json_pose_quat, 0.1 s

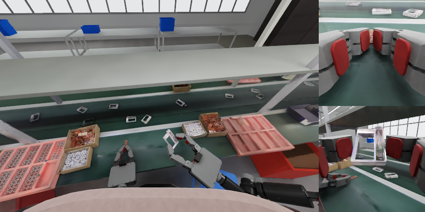R 347 -69 257, 60 79 16, 80 -60 -2, 33. L 402 248 18, 93 21 -31, 21 -98 -3, 16. Base. Camera 80 2 813, 69 -1 -73, 0 -100 1
{"right": {"position": [0.347, -0.069, 0.257], "rotation": [0.346, -0.584, -0.281, -0.678], "gripper": 0.033}, "left": {"position": [0.402, 0.248, 0.018], "rotation": [0.075, -0.806, -0.078, -0.581], "gripper": 0.016}, "base": [0.000, 0.000, 0.000]}

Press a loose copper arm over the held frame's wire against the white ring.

{"right": {"position": [0.347, -0.069, 0.256], "rotation": [0.345, -0.585, -0.281, -0.678], "gripper": 0.024}, "left": {"position": [0.403, 0.249, 0.018], "rotation": [0.076, -0.807, -0.077, -0.581]}}
